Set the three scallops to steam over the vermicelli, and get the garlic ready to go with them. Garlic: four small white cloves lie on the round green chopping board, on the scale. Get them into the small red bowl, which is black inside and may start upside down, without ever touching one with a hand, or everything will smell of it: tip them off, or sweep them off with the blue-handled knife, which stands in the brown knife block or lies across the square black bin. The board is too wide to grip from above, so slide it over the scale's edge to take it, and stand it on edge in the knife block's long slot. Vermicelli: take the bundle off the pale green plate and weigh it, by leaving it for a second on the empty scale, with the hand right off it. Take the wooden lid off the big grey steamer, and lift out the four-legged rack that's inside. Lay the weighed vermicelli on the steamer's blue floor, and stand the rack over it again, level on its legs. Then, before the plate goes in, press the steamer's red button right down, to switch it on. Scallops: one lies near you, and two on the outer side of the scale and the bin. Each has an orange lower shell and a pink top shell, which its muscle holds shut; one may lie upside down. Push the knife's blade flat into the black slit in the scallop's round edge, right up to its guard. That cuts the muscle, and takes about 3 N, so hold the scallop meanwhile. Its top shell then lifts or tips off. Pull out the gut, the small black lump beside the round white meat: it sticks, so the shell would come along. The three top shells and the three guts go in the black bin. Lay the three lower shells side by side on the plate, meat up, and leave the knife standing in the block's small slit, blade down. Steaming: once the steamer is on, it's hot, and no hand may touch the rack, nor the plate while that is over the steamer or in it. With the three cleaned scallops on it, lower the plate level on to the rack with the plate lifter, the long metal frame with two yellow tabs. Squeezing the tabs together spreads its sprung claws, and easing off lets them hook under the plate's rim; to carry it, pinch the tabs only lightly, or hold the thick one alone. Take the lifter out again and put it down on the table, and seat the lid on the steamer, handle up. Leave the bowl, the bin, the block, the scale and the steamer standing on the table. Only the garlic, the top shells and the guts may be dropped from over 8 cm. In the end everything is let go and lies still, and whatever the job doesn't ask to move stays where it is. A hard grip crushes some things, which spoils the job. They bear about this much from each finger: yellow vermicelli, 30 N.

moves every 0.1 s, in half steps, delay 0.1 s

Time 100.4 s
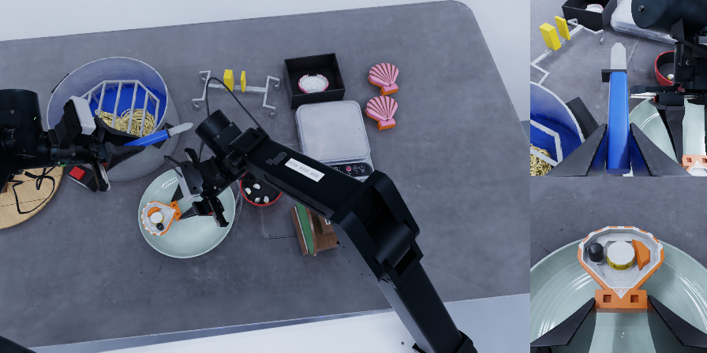C566 R454681313429561466457500590037 L443653333575555536543501410015

R501494494
R501494494
R503496494
R501496494
R500496496
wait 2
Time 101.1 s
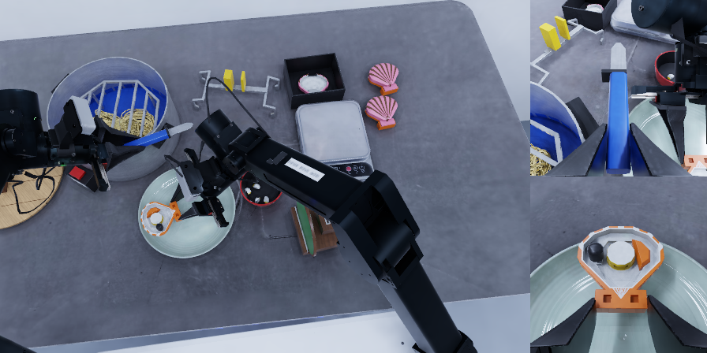C566 R454681312428560464456501590037 L443653333575555536543501410015

hold
hold
R504512504500504500490
R507526509502506500490
R507532511502506500490
R503530508
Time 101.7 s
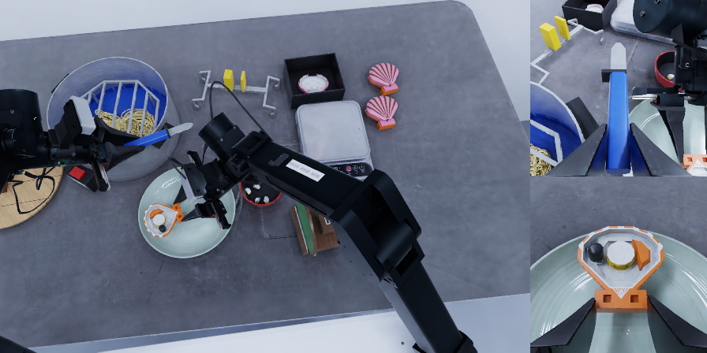C566 R455683312428560465457501590037 L443653333575555536543501410015

R499528506
R498532504
R500526504
R500518502
R500510504
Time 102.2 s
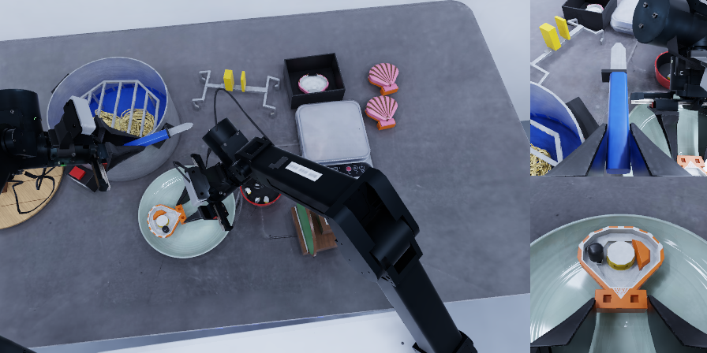C566 R455687313427559466458500591037 L443653333575555536543501410015

R500510502
R500510502
R500510502
R500510502
R500506502
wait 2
